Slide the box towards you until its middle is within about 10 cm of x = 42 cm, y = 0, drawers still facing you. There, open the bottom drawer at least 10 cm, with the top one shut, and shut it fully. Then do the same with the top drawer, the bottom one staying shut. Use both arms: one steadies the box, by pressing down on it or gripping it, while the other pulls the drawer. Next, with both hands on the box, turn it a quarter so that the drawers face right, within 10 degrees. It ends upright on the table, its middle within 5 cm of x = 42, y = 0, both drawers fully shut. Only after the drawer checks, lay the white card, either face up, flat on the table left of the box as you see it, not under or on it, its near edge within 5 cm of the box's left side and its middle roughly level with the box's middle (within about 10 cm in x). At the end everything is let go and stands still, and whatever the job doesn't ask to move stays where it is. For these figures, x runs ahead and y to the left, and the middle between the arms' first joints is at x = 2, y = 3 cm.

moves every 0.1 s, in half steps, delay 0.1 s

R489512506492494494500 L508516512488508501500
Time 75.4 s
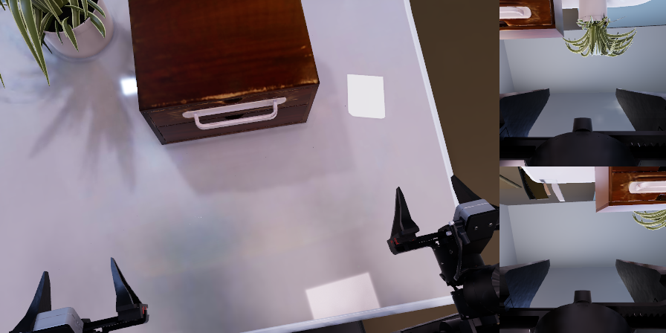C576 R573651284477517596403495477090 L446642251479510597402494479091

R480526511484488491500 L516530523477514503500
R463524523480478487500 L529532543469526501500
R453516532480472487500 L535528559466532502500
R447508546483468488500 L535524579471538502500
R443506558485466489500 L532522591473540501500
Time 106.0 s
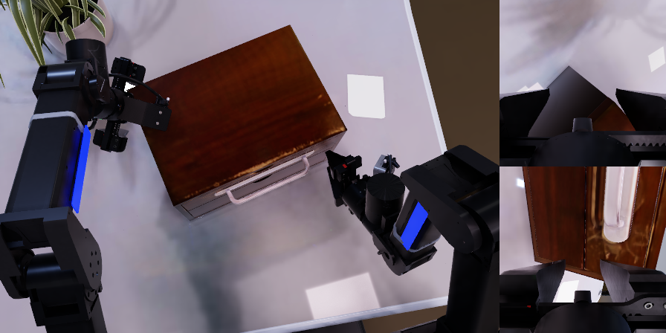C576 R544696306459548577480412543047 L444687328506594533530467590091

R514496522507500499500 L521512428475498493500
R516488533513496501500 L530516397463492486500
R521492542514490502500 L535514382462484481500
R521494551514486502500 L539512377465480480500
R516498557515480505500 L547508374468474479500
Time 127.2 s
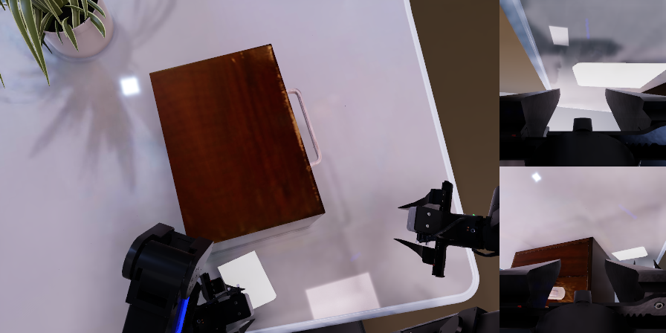C576 R578695271434573518479504402060 L505720231574564521468506595062

R501490494491508505500 L501494507
R494494489491506505500 L501494507
R494496489491504505500 L500494509
R496496489491504505500 L500494509506498501500
R496496489493504506500 L500494509
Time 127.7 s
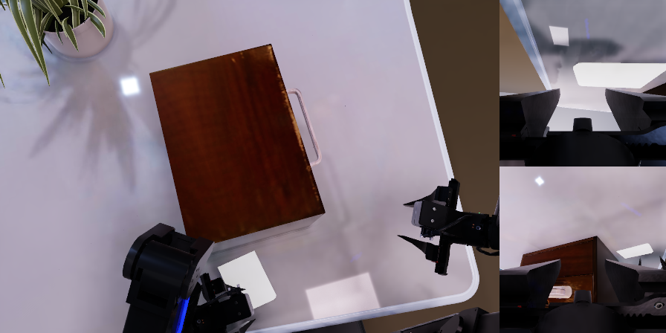C576 R579694273435573519475503403060 L505720231574564521468506595062

R496496489493504506500 L500494509
R496496489493504506500 L500494509505498498500
R496496489493504506500 L501494507
R496496489493504506500 L500496504
R496496489493504506500 L500496504
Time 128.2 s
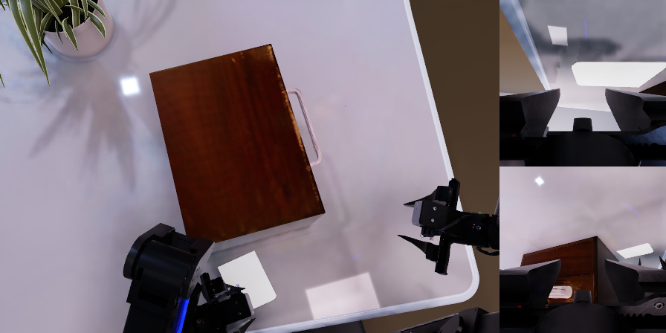C576 R579694272434573519474502403060 L505720231574564522468505594062

R495496491495502502500 L500496504
R498498495 L500496504
L500496504
L500496504
L500496504
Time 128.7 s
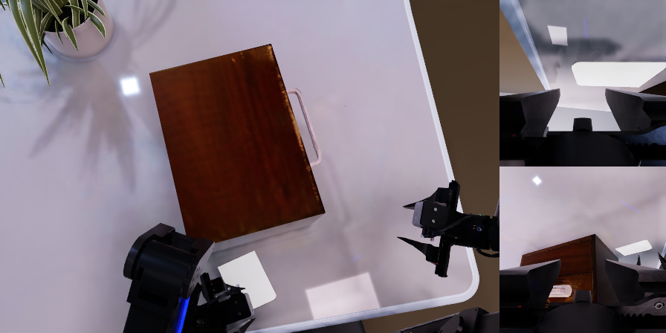C576 R579694271433572518473500404060 L505720231574564522468505594062

L500496504
L500496504
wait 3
L514514504
L525528509502500496500
L514536502500500500500
